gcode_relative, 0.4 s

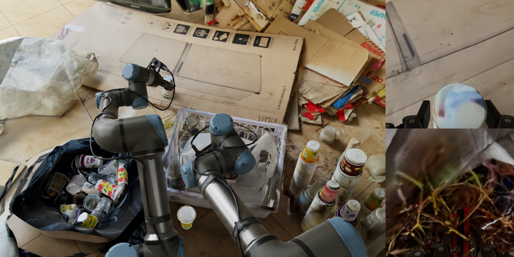R 395 -84 209, 5 -5 -100, 74 67 0, 26. L 928 253 88, 58 -41 -71, -57 -82 1, 65. Camera -342 -108 1419, 60 11 -79, 19 -98 0

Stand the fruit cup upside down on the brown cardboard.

T1 G91 G1 X-4.1 Y1.4 Z55.2 A-0.3 B0.1 C0.0 S33.7
T2 G91 G1 X-36.8 Y22.5 Z52.3 A-0.6 B0.8 C0.5 S68.1
